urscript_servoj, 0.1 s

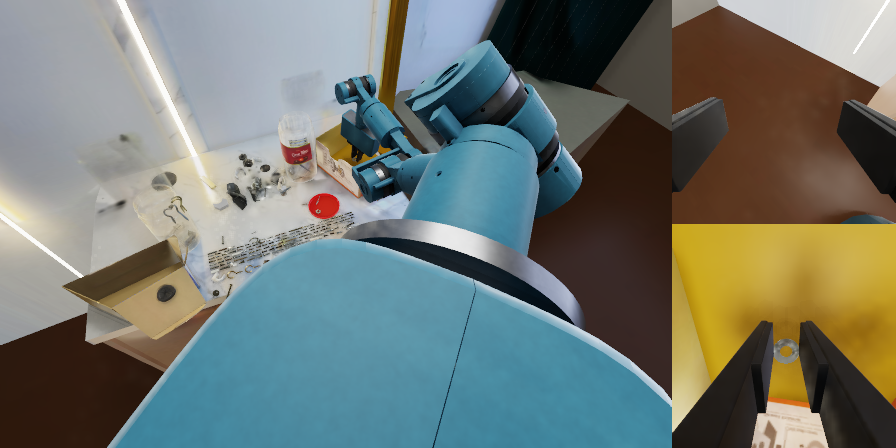R joints 128 -60 114 50 5 -88 -109, 351 -864 55, 11 -10 -99, -94 31 -13, 17. L joints -79 -88 105 -102 18 45 -21, 527 426 45, 74 2 -67, 0 -100 -3, 72. Torso joints 343. Base. Head -63 54. Camera 27 -56 841, 26 -52 -81, -89 -45 0
servoj([2.2302, -1.0469, 1.9939, 0.8664, 0.0948, -1.5317, -1.8941]) # right
rq_move(197) # right
servoj([-1.3815, -1.5393, 1.8337, -1.7782, 0.3177, 0.7912, -0.3723]) # left
rq_move(0) # left
set_torso([0.343])
set_base([0.000, 0.000, 0.0000])
set_head([-1.0983, 0.9484])

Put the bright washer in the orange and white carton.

servoj([2.2354, -1.0498, 1.9949, 0.7997, 0.0897, -1.4713, -1.8986]) # right
rq_move(215) # right
set_base([0.000, 0.000, 0.0007])
